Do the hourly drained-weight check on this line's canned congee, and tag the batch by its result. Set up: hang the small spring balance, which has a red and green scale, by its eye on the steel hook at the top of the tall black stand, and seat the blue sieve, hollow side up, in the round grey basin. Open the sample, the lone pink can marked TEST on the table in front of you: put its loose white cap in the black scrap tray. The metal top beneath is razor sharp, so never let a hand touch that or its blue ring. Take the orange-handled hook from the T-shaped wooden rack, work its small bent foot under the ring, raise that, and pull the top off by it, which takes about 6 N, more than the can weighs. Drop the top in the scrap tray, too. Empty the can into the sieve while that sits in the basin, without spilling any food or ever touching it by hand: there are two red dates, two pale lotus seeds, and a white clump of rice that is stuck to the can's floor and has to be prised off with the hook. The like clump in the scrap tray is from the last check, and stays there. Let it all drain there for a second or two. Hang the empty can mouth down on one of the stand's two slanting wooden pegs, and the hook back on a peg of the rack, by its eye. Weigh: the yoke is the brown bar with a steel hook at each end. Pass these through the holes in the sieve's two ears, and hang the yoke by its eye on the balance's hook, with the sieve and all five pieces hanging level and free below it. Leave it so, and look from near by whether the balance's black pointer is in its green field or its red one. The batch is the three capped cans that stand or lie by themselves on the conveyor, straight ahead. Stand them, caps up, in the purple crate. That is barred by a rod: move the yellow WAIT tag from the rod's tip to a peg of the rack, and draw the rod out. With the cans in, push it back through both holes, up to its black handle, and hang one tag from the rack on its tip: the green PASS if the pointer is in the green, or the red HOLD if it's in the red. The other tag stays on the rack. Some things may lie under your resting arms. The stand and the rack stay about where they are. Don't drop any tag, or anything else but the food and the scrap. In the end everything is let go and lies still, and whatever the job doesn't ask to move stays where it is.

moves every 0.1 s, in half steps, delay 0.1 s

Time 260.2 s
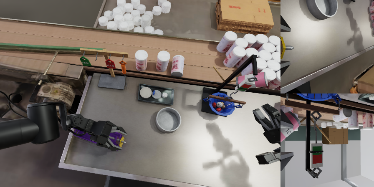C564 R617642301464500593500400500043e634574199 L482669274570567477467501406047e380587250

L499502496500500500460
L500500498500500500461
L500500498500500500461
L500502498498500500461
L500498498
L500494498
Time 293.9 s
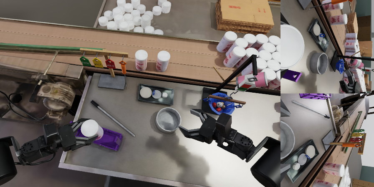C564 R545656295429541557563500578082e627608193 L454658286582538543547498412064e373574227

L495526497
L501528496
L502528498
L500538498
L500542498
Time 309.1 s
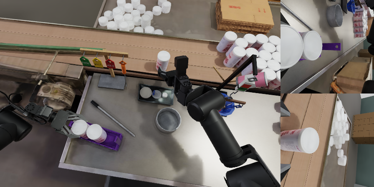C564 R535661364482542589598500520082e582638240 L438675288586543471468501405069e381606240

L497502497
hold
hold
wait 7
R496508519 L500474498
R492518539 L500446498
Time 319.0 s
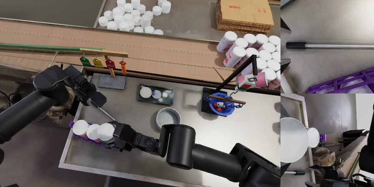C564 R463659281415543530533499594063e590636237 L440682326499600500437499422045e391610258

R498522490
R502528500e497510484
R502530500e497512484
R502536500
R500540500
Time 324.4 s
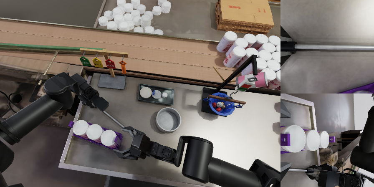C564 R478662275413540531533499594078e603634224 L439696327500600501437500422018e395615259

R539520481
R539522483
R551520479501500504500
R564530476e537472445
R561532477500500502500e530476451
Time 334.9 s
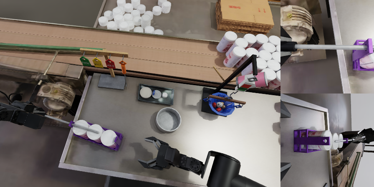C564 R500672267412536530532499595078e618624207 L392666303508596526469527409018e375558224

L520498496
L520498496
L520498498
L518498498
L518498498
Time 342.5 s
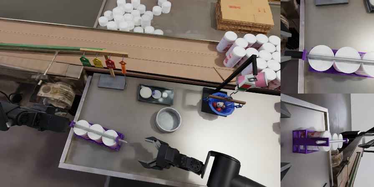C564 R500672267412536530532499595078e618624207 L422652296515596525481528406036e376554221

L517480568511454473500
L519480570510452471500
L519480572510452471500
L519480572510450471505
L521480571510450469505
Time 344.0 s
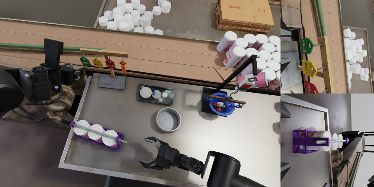C564 R500672267412536531532499595078e618624207 L435638348513567573598503480043e376584243

L508502517500488492500
L503504503
hold
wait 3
L503512516
L507522533
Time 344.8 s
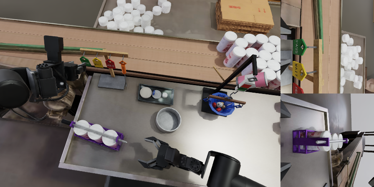C564 R500672267412536531532499595078e618624207 L435639351511566574599500485046e378587246

L510526545
L510526549498500500500
L509522543
L508514535
L502506518500500500460
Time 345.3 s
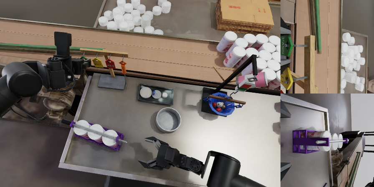C564 R500672267412536531532499595078e618624207 L438645361511567573599500485046e382593254

L499500506500500500460
L498498502502500500460
L500498502502500500460
L500500500500500500460
L500496498
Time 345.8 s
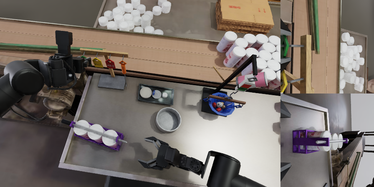C564 R500672267412536531532499595078e618624207 L438645363511567573599500485040e383594255

L500492498
L498482492
L495476485
L493480477
L495488475
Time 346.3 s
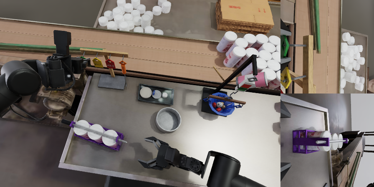C564 R500672267412536531532499595078e618624207 L437642359511567573599500485040e382592253

L495494478
L497492484
L496490489
L498490490
L496490491
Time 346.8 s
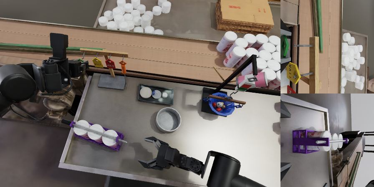C564 R500672267412536531532499595078e618624207 L437641355511568573599500485040e380590249

L498490490
L496490491
L498494492
L497496497
hold
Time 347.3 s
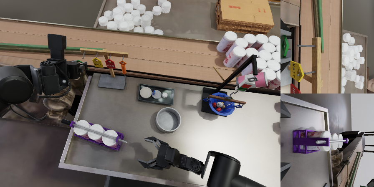C564 R500672267412536531532499595078e618624207 L437640353511567573599500485040e378588247

L498496500
hold
L498496502
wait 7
L511500483500510500490
L524500466500520500490
L540504438500532502490
L552506419501542504490
L564508398501552504490
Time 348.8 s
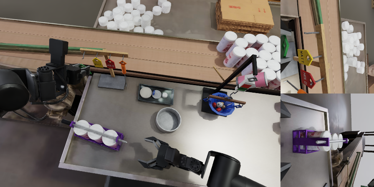C564 R500672267412536531532499595078e618624207 L444639342527566570593501463040e376583242

L572508387501558504490
L575510380499560504490
L577508381499560504490
L577506381500560502490
L575506382500560502490
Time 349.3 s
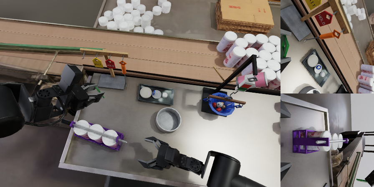C564 R500672267412536531532499595078e618624207 L462639316556566550564504423040e374576234

L573510380498560502490
L575508382500560502490
L574512386500560502490
L576514388500562502490
L565526400500558502490
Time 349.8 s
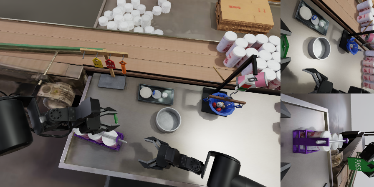C564 R500672267412536531532499595078e618624207 L481641287572568514513507401040e374577234

L557534412500554502490
L540556436498546500490
L526570458498540500490
L510580478496522501490
L505576487496510499490
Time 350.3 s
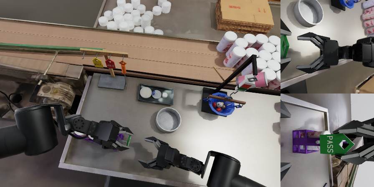C564 R500672267412536531532499595078e618624207 L491655271570569484470509405040e378592244

L500570490
L498562492
L499536494e505526493
L501514494e502516491
L503502497
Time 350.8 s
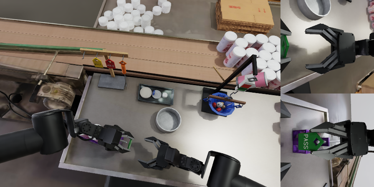C564 R500672267412536531532499595078e618624207 L490667270570569482468507405040e380599244

L501502496
hold
hold
L493506504
L483514508502498500490
L485512507
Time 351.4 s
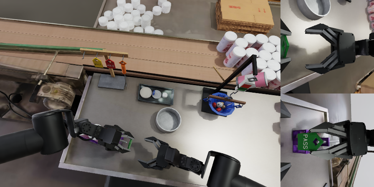C564 R500672267412536531532499595078e618624207 L490668271570569482469508405040e380599244

L486506501
L486502501
L482504502
L486504501
L490504500
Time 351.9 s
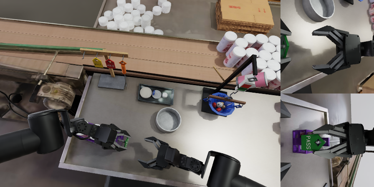C564 R500672267412536531532499595078e618624207 L486669273571569483469509405040e378597242

L490502500
L488502501
L488502503
L492502500
L496504499
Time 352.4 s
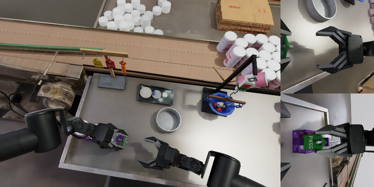C564 R500672267412536531532499595078e618624207 L484669273570569483469508405040e378596242

L496506499
L498504498
L499502496
L499502496
L499502496
L499502496
L499502496
L499502496
hold
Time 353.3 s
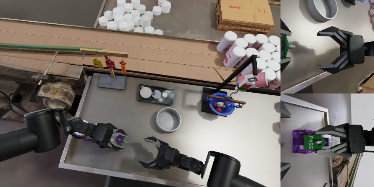C564 R500672267412536531532499595078e618624207 L483669273571569483469508405040e378595242

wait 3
L500500500500500500514
L500500500500500500513
L500500500500500500512
hold
hold
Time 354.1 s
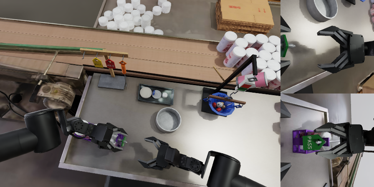C564 R500672267412536531532499595078e618624207 L483669273570569483469508405052e378595242

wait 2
L500478500
L500454500
L499430504
L495420507
L482410512
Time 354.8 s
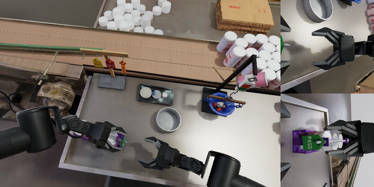C564 R500672267412536531532499595078e618624207 L483660272570569482470507405053e376589240

L470402514
L470416514
L476434511
L489466506
L497488505
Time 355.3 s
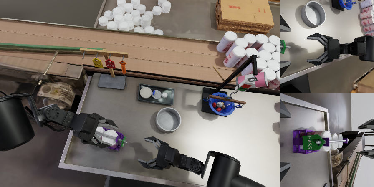C564 R500672267412536531532499595078e618624207 L476641274570569483470507405053e374575234

L502496502
hold
hold
hold
hold
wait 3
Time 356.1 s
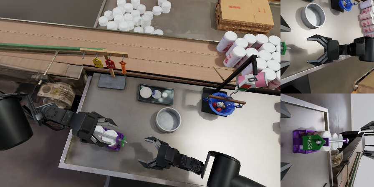C564 R500672267412536531532499595078e618624207 L476640275570569483469508405053e374574234

hold
hold
hold
hold
hold
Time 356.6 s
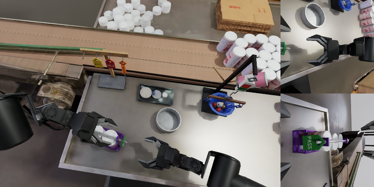C564 R500672267412536531532499595078e618624207 L476640275570569483469508405053e374574234

hold
hold
hold
hold
hold
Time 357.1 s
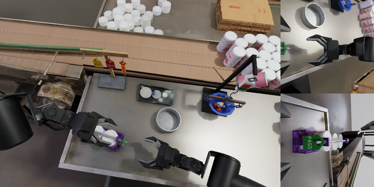C564 R500672267412536531532499595078e618624207 L476640275570569483469508405053e374574234

done
